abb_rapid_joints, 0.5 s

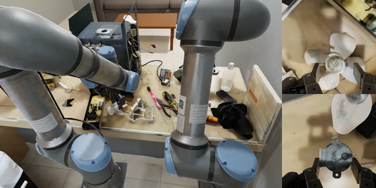R joints 82 -60 89 -113 -111 103, 630 -270 88, -14 -35 -93, -93 36 1, 54. L joints 72 -92 139 -136 -90 -155, 379 235 38, 1 1 -100, 70 72 1, 57. Camera -334 -11 746, 74 12 -66, 10 -99 -7
T_ROB_R: MoveAbsJ [81.9,-60.4,88.7,-112.8,-111.2,103.4], vmax, fine, tool0;
T_ROB_R: g_MoveTo 54.0;
T_ROB_L: MoveAbsJ [71.9,-92.2,138.7,-136.3,-89.7,-155.0], vmax, fine, tool0;
T_ROB_L: g_MoveTo 56.5;

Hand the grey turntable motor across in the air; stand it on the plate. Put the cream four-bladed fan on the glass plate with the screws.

T_ROB_R: g_MoveTo 13.6;
T_ROB_L: MoveAbsJ [72.0,-90.7,139.5,-138.5,-89.7,-154.8], vmax, fine, tool0;
T_ROB_L: g_MoveTo 56.3;
